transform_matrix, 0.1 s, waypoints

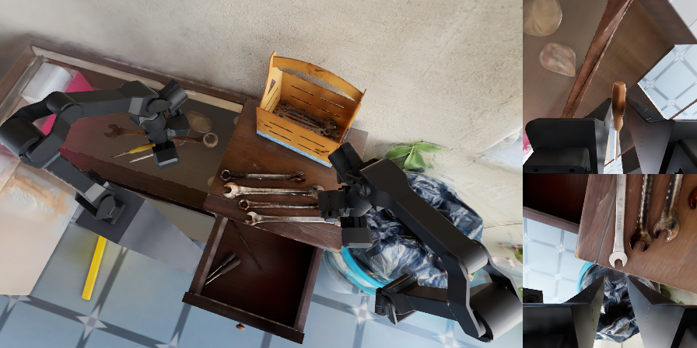R 163 -223 92, -2 -1 -100, 95 30 -2, 26. L 215 315 18, -6 4 -100, -77 -63 2, 13. Camera -97 -82 881, 35 11 -93, 31 -95 0
right matrix: -0.297 0.955 -0.016 0.163 0.955 0.297 -0.008 -0.223 -0.003 -0.017 -1.000 0.092; gripper: 0.026
left matrix: 0.631 -0.774 -0.057 0.215 -0.773 -0.633 0.041 0.315 -0.068 0.018 -0.998 0.018; gripper: 0.013

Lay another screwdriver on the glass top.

right matrix: -0.299 0.954 -0.014 0.163 0.954 0.299 -0.008 -0.223 -0.003 -0.016 -1.000 0.092
left matrix: 0.635 -0.771 -0.054 0.214 -0.770 -0.637 0.042 0.313 -0.067 0.015 -0.998 0.023; gripper: 0.024
